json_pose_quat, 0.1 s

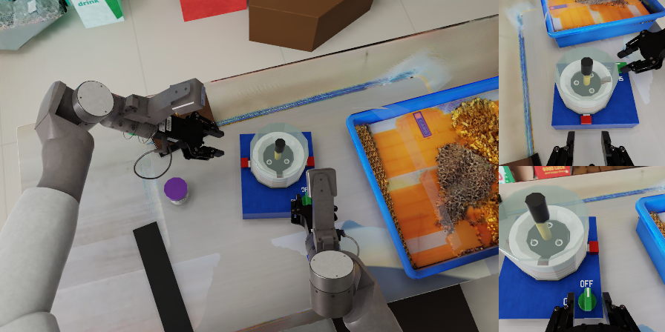R 383 -176 83, 71 -20 -68, -27 -96 0, 35. L 527 -27 164, -23 -73 -64, -96 29 0, 33. Camera 160 26 985, 34 -11 -93, -31 -95 0
{"right": {"position": [0.383, -0.176, 0.083], "rotation": [0.056, 0.908, -0.123, 0.397], "gripper": 0.035}, "left": {"position": [0.527, -0.027, 0.164], "rotation": [0.342, 0.539, -0.729, 0.249], "gripper": 0.033}}

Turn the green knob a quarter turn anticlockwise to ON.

{"right": {"position": [0.385, -0.176, 0.078], "rotation": [0.055, 0.909, -0.125, 0.395], "gripper": 0.034}, "left": {"rotation": [0.341, 0.539, -0.728, 0.250], "gripper": 0.034}}
